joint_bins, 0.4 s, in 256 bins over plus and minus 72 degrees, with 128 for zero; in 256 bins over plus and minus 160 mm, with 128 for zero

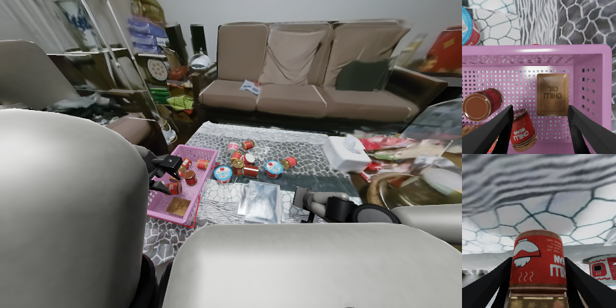R joints -64 83 -117 -138 -92 22 -55, 304 -218 40, 53 -21 -82, 37 93 0, 48. L joints -52 107 -65 -131 14 -12 -62, 305 256 143, -11 -41 -91, -97 25 0, 55. Torso joints 240. Base. Camera 67 55 516, 71 1 -70, 0 -100 -2

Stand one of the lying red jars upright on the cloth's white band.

128 128 128 128 128 128 128 208 128 128 128 128 128 128 128 255 128 128 128 128
